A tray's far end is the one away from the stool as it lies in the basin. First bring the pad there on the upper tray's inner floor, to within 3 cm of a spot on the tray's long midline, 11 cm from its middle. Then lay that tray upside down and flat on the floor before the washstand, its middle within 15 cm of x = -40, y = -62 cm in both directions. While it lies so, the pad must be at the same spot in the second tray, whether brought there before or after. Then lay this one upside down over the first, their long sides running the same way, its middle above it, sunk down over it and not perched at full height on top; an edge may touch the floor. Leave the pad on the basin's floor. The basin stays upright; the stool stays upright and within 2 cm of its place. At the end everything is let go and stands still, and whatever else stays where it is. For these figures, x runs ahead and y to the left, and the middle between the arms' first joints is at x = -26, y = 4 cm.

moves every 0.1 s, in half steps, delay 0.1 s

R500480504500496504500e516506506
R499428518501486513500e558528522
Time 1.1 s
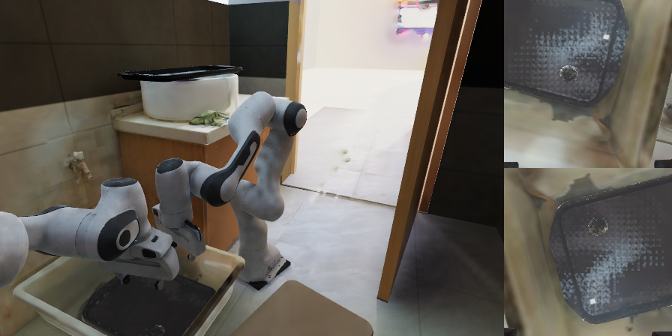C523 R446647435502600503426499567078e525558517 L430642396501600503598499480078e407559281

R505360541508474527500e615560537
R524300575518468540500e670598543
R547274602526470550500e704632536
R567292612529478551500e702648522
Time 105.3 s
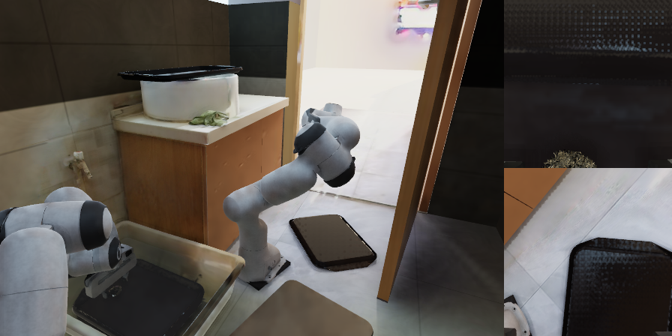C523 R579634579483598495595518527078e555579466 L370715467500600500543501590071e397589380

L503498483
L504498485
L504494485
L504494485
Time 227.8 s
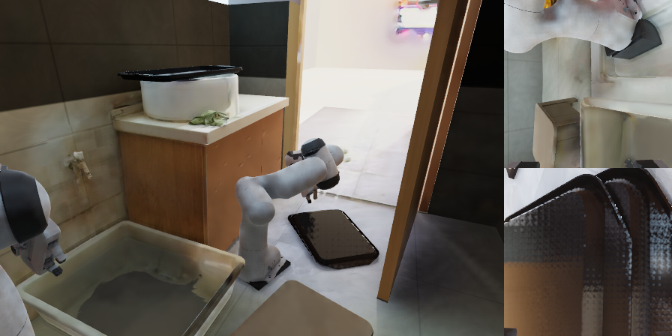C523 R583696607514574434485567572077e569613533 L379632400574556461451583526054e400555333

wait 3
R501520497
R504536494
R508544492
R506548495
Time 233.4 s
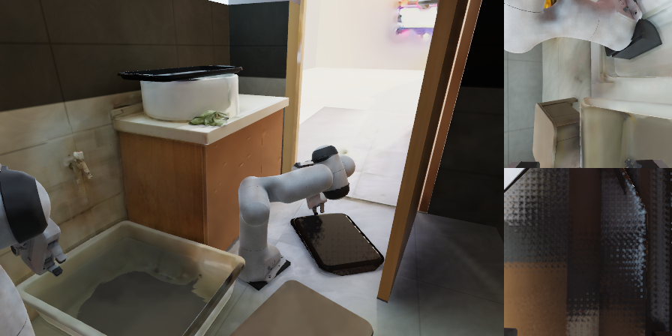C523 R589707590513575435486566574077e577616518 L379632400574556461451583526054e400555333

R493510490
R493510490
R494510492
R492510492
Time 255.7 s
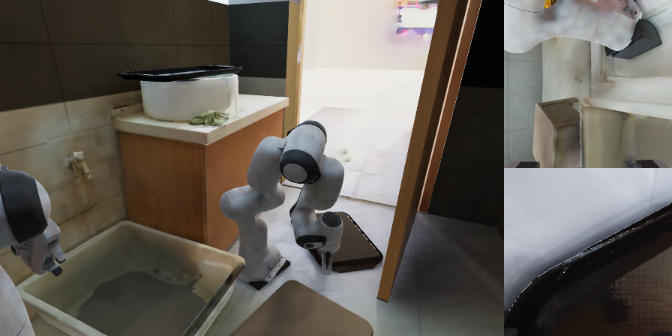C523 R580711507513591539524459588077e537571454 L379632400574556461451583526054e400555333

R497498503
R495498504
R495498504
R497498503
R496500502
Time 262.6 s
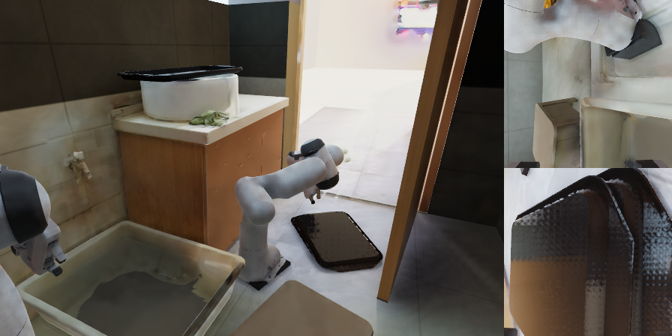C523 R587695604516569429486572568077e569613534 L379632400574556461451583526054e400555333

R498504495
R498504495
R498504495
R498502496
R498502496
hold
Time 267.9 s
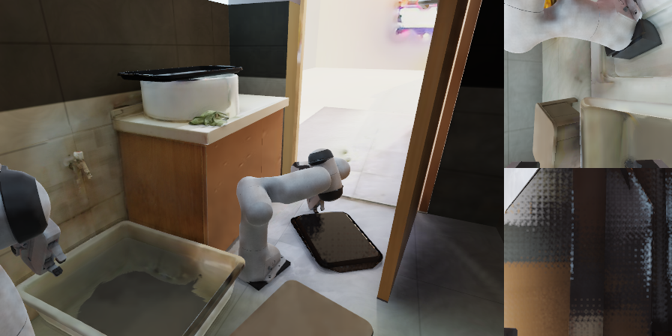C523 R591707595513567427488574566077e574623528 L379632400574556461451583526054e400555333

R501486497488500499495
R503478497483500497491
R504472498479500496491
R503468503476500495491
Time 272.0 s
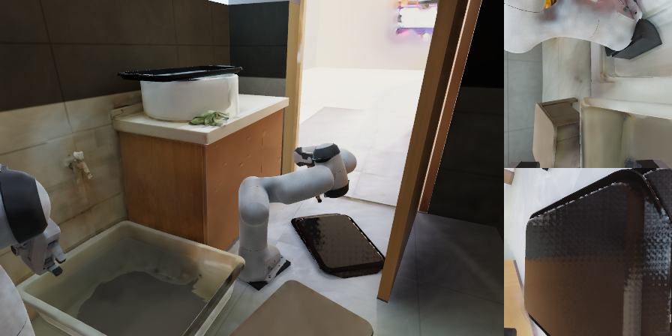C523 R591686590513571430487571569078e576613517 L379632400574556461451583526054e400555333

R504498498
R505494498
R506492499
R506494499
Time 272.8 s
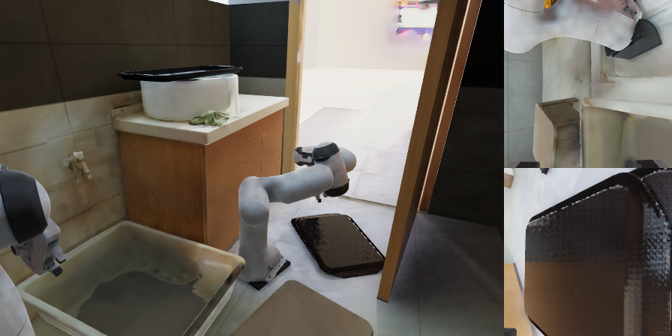C523 R592685590513571430488571569078e576612516 L379632400574556461451583526054e400555333

R502502499e501502497
R506504493504500505500e503498488
R512506484509498509500e506490469
R519506470513498514500e508482448
R526506451517496519500e508470424
R528508435523496523500e507458403
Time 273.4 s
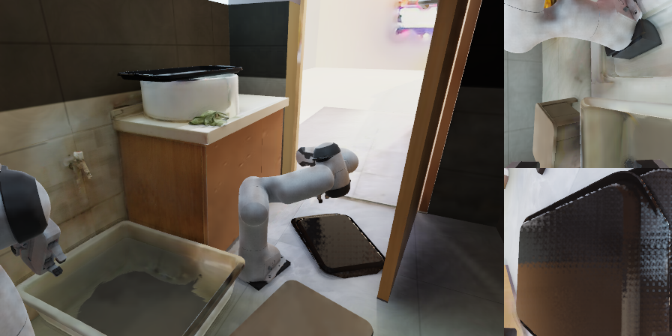C523 R595687588507575434485566574078e577611511 L379632400574556461451583526054e400555333

R525508419528494523500e500446382
R519510406531494526500e492438368
R512510394535494524500e480432358
R506512386537494525500e466426351
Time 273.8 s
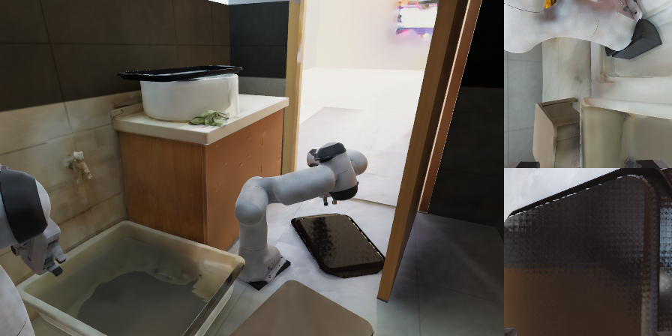C523 R601689578494585448477549584078e577605495 L379632400574556461451583526054e400555333

R497514379541496523500e450424349
R487516372542498521500e436420351
R478518367545502517500e419418357
R468518365546504515500e404416363
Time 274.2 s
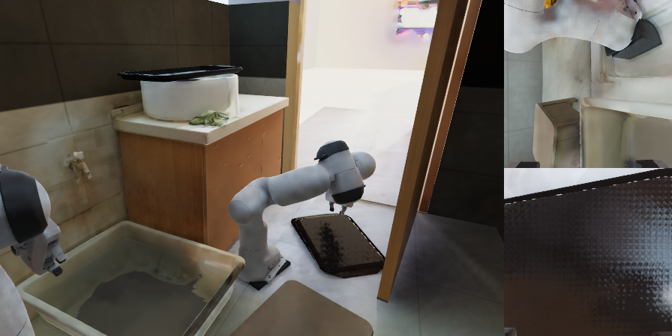C523 R604691561481594471476524594078e570597474 L379632400574556461451583526054e400555333

R459520363546508510500e390416376
R452518364546512506500e380416392
R445518367545516502500e372418408
R442518370542520497500e367420428
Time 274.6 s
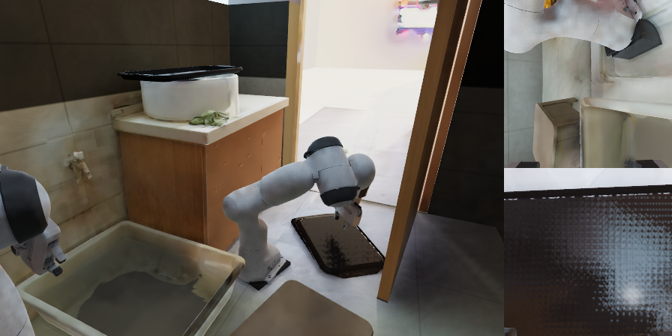C523 R602694541474597500485496599078e555587455 L379632400574556461451583526054e400555333

R439518374538524492500e366422446
R437516379535528489500e368426465
R433516383530530484500e373430480
R432514390525532482500e379434495
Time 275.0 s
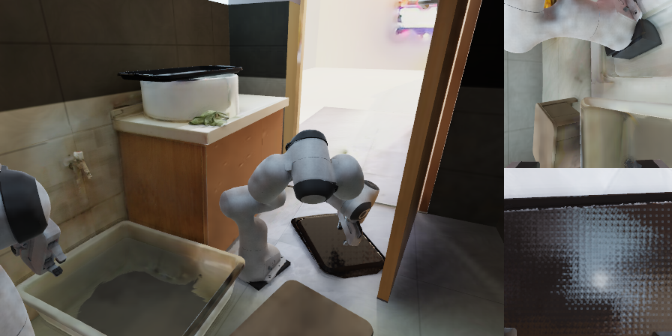C523 R598696520481595525503475597078e537579446 L379632400574556461451583526054e400555333

R430514396520532480500e390440508
R429512405513530479500e403446517
R430512415509528481500e417452524
R431510428505526482500e429458527
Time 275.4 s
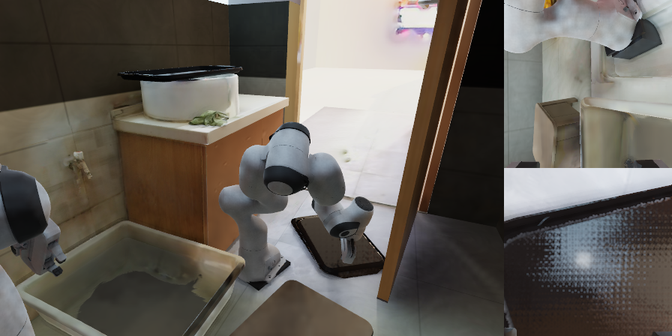C523 R592698502499593537520464591078e521572444 L379632400574556461451583526054e400555333

R435510442502522484500e443464530
R440508459499516487500e458470528
R447506475499510492500e469476525
R458504495498504495500e482482519
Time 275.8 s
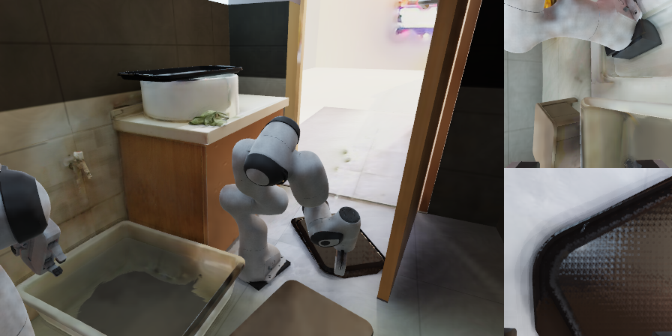C523 R586699490512592537531461587078e513568446 L379632400574556461451583526054e400555333

R469502509e491488515
R476502520499492498500
R478502525500490500500
R480502524500490500500
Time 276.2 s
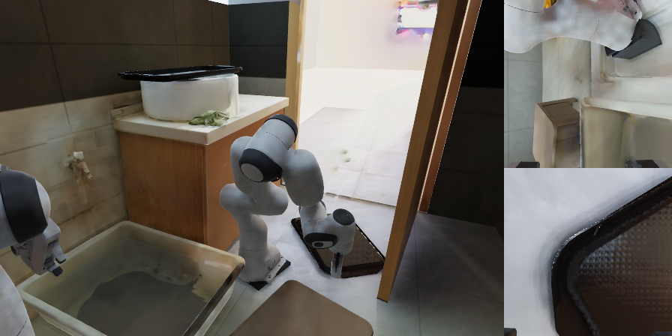C523 R585699488514592536533461586078e511567447 L379632400574556461451583526054e400555333

R481502526500490500500
R481502526500490500500
R482500523500490500500
R488498518499492498500
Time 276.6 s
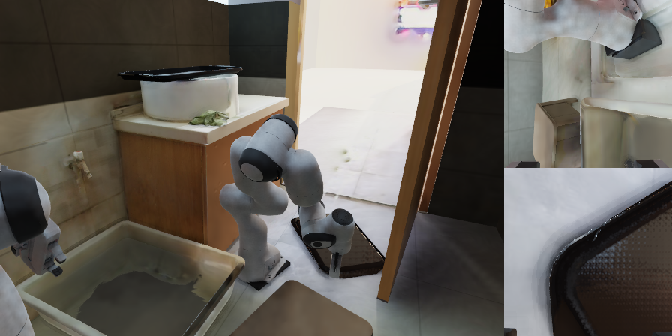C523 R583700490513592537532461586078e511567447 L379632400574556461451583526054e400555333

R496498511
hold
hold
R503498497
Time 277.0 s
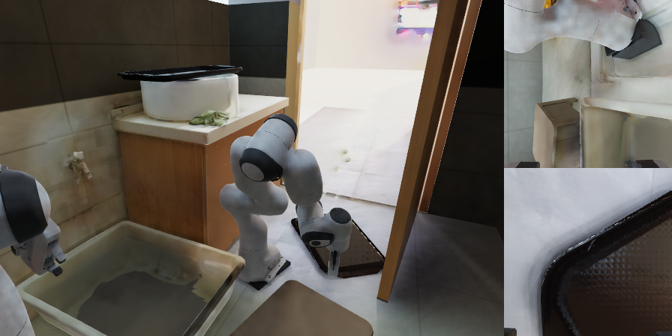C523 R582700492513592537529461587078e511566448 L379632400574556461451583526054e400555333

R503498497
hold
hold
hold
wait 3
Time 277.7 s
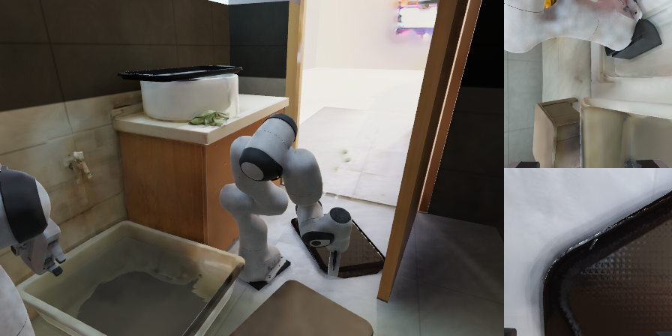C523 R582699491513592537529461588078e511566448 L379632400574556461451583526054e400555333

hold
hold
R500516504
R499530507
R499544512
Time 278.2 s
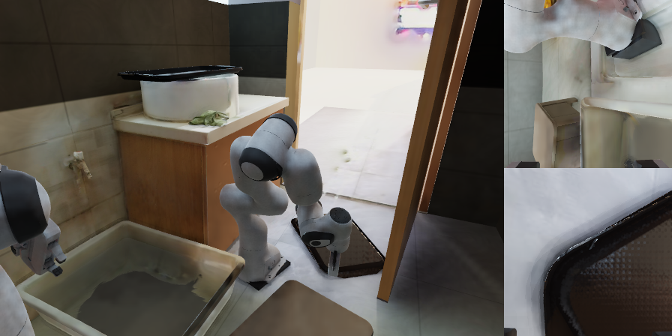C523 R582700491513592537529461587078e513567448 L379632400574556461451583526054e400555333

R499550513
R503540512
R503536507
R504530505
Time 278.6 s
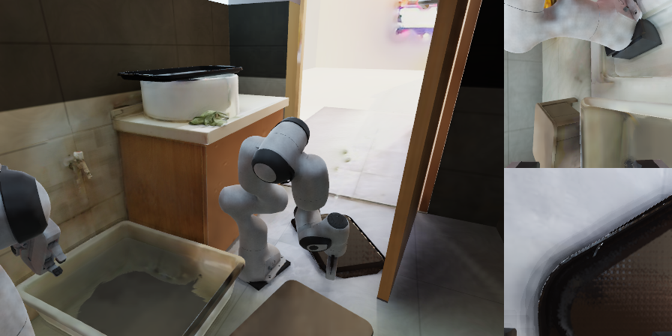C523 R581706494513592537529461587078e521568448 L379632400574556461451583526054e400555333

R503530503
R503528503
R503524503
R504524505
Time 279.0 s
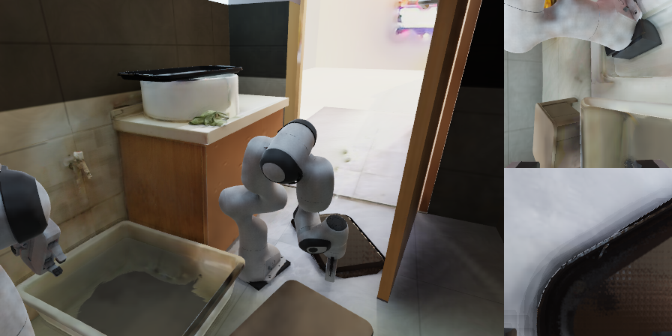C523 R581709494513592536529462588078e526569450 L379632400574556461451583526054e400555333

R502526505
R503528507
R503524507
R503520507
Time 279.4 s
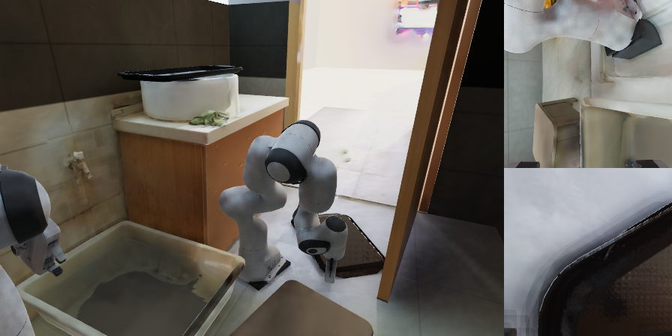C523 R581711494513593535528462588078e529570450 L379632400574556461451583526054e400555333

R505516506
R504516505505502502500
R504516505505502502500
R504516505505502502500
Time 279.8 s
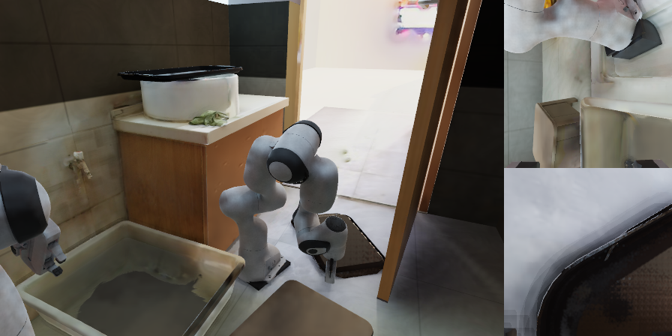C523 R581711494513593535528463588078e530570451 L379632400574556461451583526054e400555333

R505514506505502502500
R503512507
R502508505
R501504502
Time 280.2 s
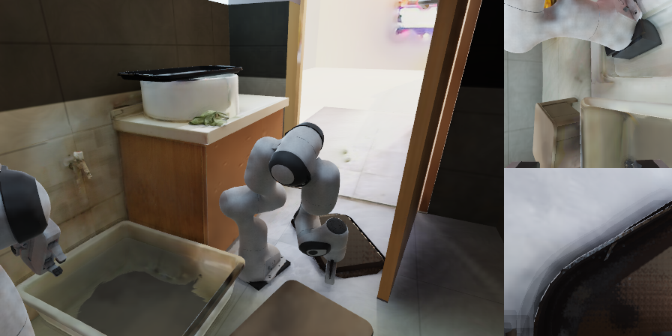C523 R581713495512592537530461587078e532572449 L379632400574556461451583526054e400555333

hold
hold
R498496496
R498496496
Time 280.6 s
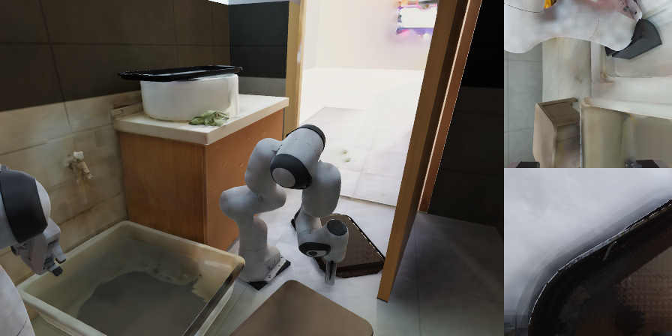C523 R581713495512592538530460587078e532573449 L379632400574556461451583526054e400555333

R498496496
R498496496
R498496496
R498496496
R498496496
R499498503
R497500508
R496498515
R494498520
R494498527
R492496532
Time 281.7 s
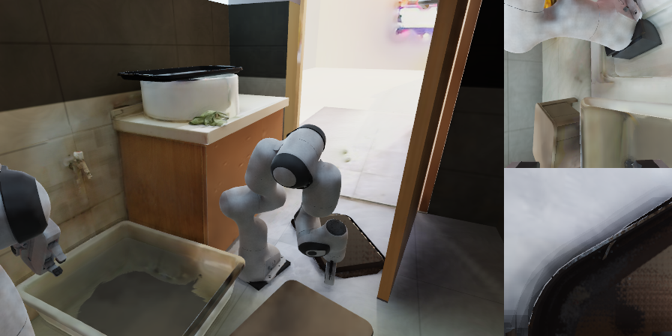C523 R581713495513592537530461587078e533573449 L379632400574556461451583526054e400555333

R492496532
R490494537
R500500500500500500500
hold
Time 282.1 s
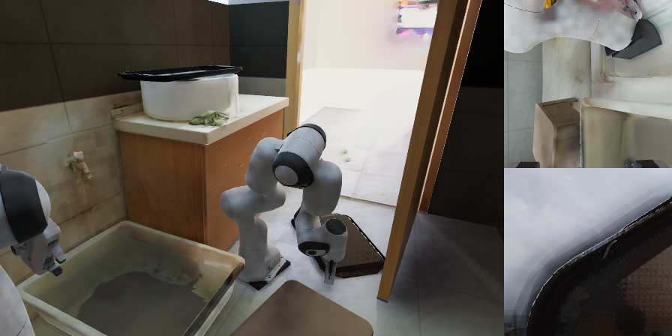C523 R582713496513592536530461587078e534572450 L379632400574556461451583526054e400555333

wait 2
R498498496
R497494497501498502500
R495494502
R494494507
R491494515
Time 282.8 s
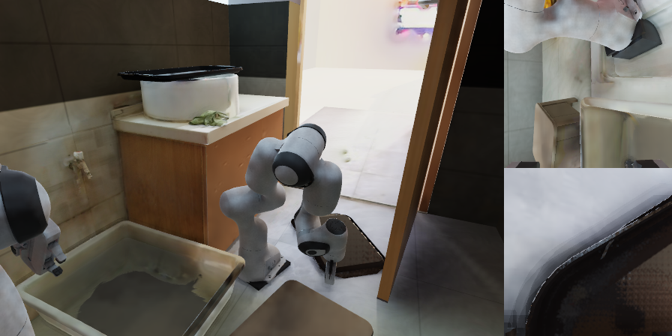C523 R582713495514592536530461587078e534572450 L379632400574556461451583526054e400555333

R491494519
R491494524
R490494526
R489494529
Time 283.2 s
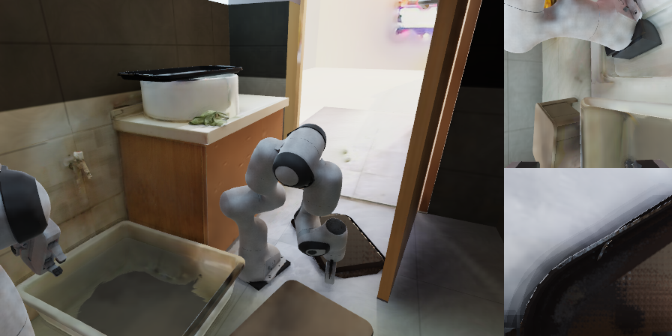C523 R582713496513592537529461587078e534573450 L379632400574556461451583526054e400555333

R487492530
R486492528
R486492528
R485492524
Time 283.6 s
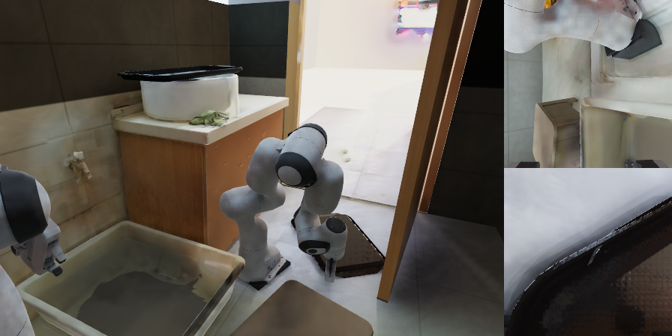C523 R582713499513592537528460587078e535573451 L379632400574556461451583526054e400555333

R484492523
R482492519
R483492516
R483492516
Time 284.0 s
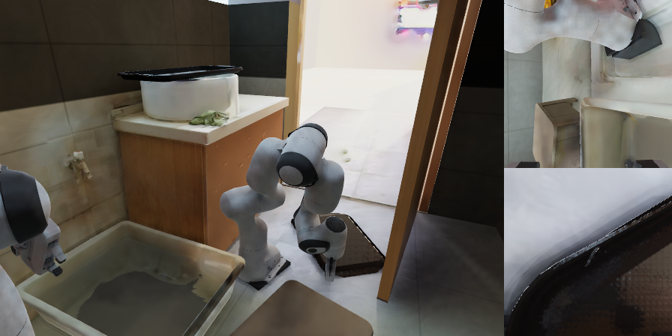C523 R582713499513592538528460587078e536573452 L379632400574556461451583526054e400555333

R484494514
R487494510
R491494504
R497494497
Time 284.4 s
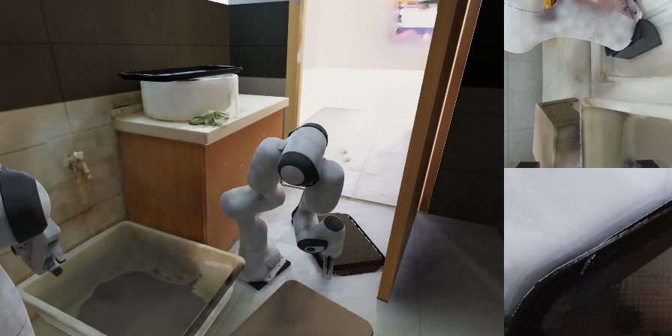C523 R580713502512592538530460587078e536572453 L379632400574556461451583526054e400555333

R499494494
R503496492
R504498489
R505498491
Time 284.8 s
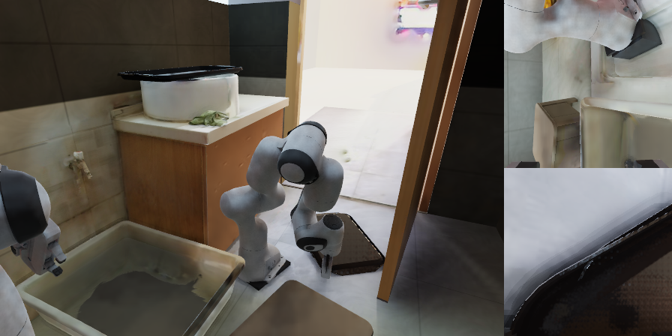C523 R579712502512592537530461587078e536571454 L379632400574556461451583526054e400555333

R504500494
R503502497
hold
hold
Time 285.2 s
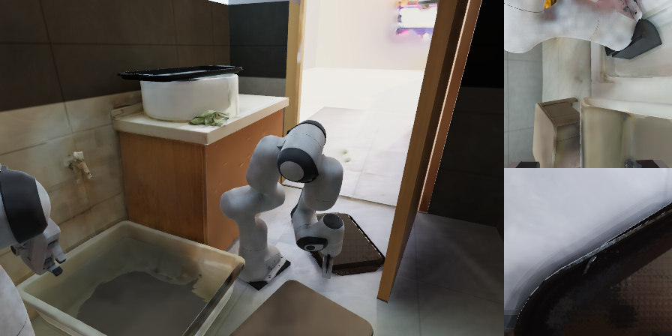C523 R580712501513592536530461587078e535571454 L379632400574556461451583526054e400555333

R504502494
R505502487
R507502482502498499500
R508504483
R507508486
R508508492
R506508495503494501500
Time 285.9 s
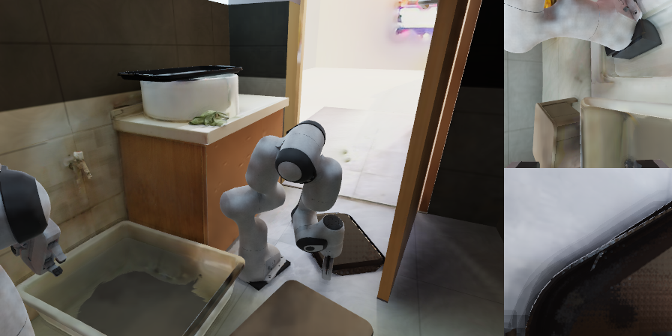C523 R580712500513592536531461587078e535571453 L379632400574556461451583526054e400555333

R506508495503494501500
R506508495
R506506495
R507506497
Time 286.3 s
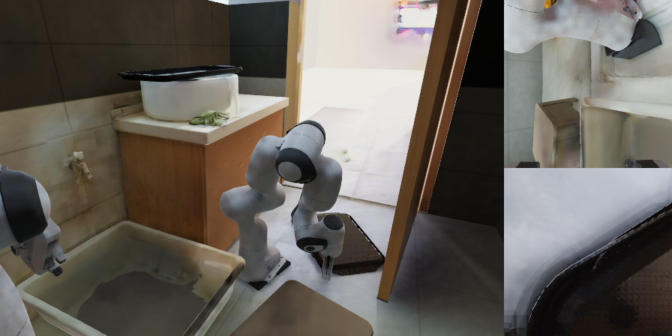C523 R580712499512592536531462587078e535571453 L379632400574556461451583526054e400555333

R507506497
R507504501
R505504506
R501502508
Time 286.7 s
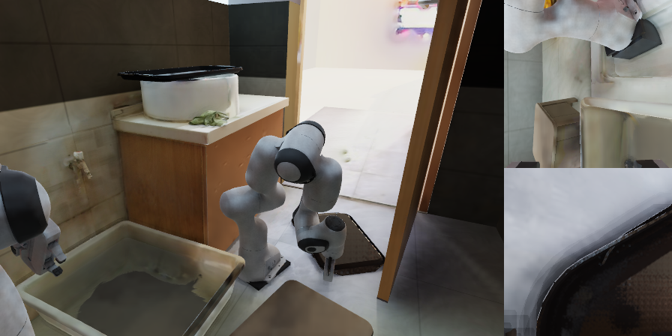C523 R581712498512592536529462588078e534571452 L379632400574556461451583526054e400555333

R501502508
R501502506
hold
hold
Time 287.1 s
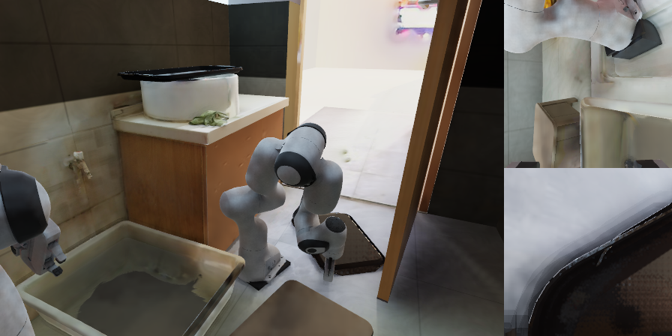C523 R581713499512592538529460587078e535572451 L379632400574556461451583526054e400555333

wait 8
R499500503
R497500508
R497500512
R496498515
R496496515
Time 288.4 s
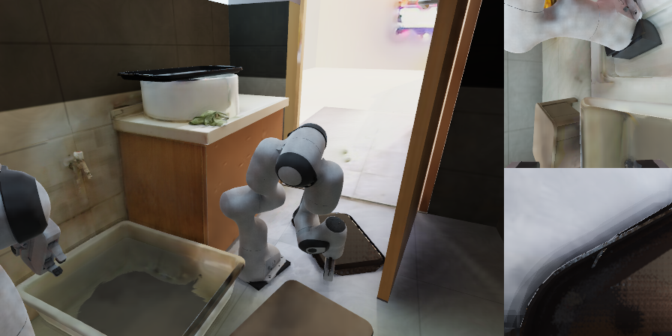C523 R581713501511592538527460587078e535573451 L379632400574556461451583526054e400555333

R494494516
R492492517499506498500
R490492517500506500500
R489492516498506501500
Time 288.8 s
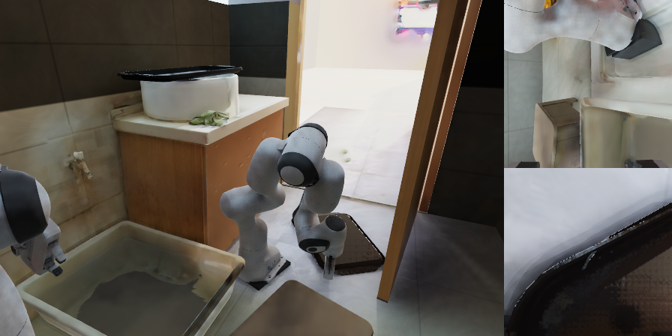C523 R581713502512591539526460588078e536573452 L379632400574556462451583526054e400555333

R489494514498506501500
R488494512498506501500
R487494510498506501500
R488494508498506501500
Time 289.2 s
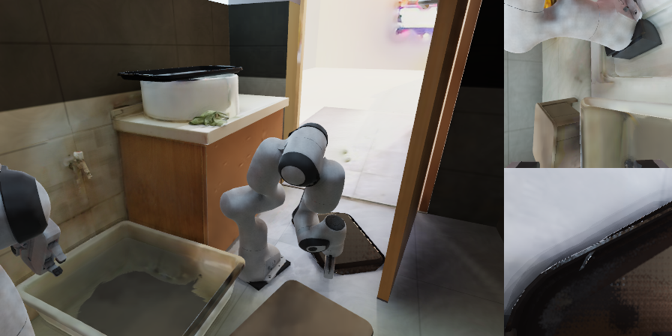C523 R581712503512591539526459588078e537573452 L379632400574556462451583526054e400555333

R488494508498506501500
R487496506498506501500
R489496500
R492498497
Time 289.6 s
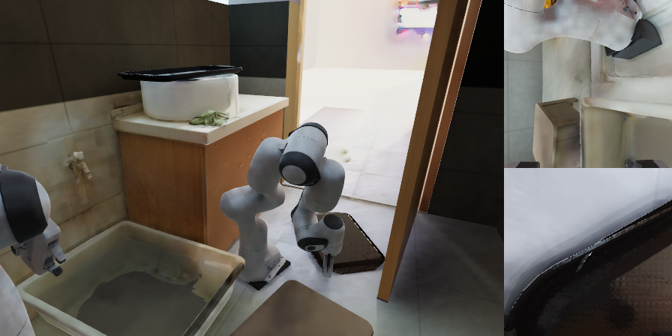C523 R580712505513591539528459587078e537572453 L379632400574556462451583526054e400555333

R496500495
R501500493
R504500494
R505500496
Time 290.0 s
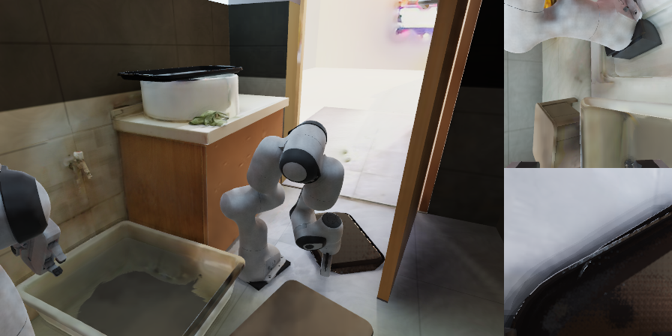C523 R579712504513592538529460587078e537571455 L379632400574556462451583526054e400555333

R503502497
hold
hold
hold
hold
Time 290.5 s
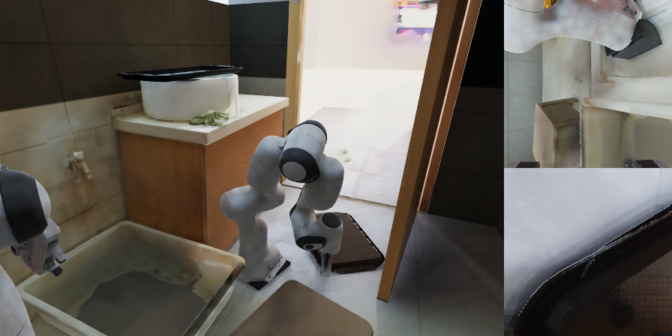C523 R579712504513592537529460587078e536571454 L379632400574556462451583526054e400555333

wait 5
R505482496
R506466489
R512442488
R514426483
R505442482
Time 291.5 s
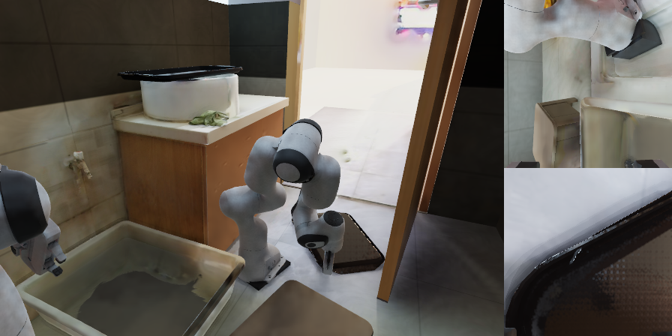C523 R583705504514591540529457586078e530569452 L379632400574556461451583526054e400555333

R496466482494498505500
R487488490494498505500
R483498501494498505500
R484500503494496505500
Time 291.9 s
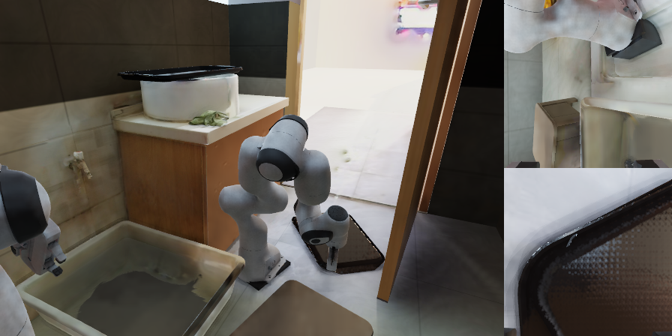C523 R584701502515591540529458586078e521567450 L379632400574556461451583526054e400555333

R483500501494498505500
R487500499495498504500
R489500496
R493500494
